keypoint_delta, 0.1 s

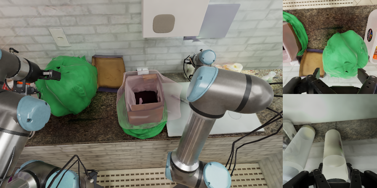R 337 822 819, 3 77 64, -100 0 4, 56. L -388 537 447, -2 87 50, -100 -1 -2, 88. Camera 981, 0 83 56, 100 0 0

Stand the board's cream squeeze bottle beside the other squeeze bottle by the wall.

R501520501465499501534499498 L500500500
